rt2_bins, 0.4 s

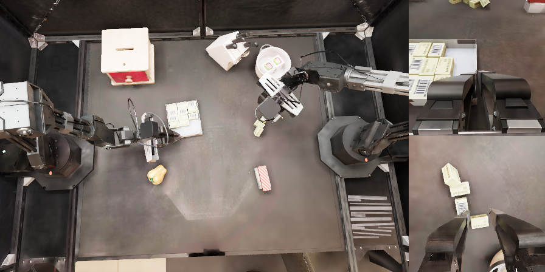R 125 -189 66, -13 32 -94, 70 70 15, 26. L 53 95 27, 10 -90 -43, -99 -11 1, 1. Camera -146 15 917, 22 -1 -98, -4 -100 0

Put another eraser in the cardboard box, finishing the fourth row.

0 129 119 126 128 128 135 145 128 128 128 128 128 128 255
